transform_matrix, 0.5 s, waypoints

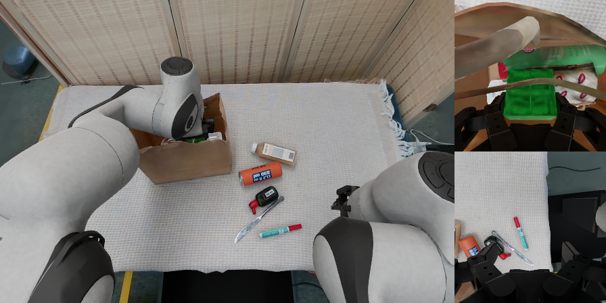R 329 -265 317, -1 0 -100, -100 4 1, 85. L 633 102 155, 1 0 -100, -20 98 0, 59. Camera 224 -29 908, 43 3 -90, 5 -100 -1
right matrix: -0.045 -0.999 -0.006 0.329 -0.999 0.045 -0.002 -0.265 0.003 0.006 -1.000 0.317; gripper: 0.085
left matrix: -0.981 -0.196 0.005 0.633 -0.196 0.981 -0.001 0.102 -0.005 -0.002 -1.000 0.155; gripper: 0.059

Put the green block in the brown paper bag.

left matrix: -0.979 -0.206 0.003 0.632 -0.206 0.979 0.003 0.102 -0.003 0.002 -1.000 0.155; gripper: 0.072
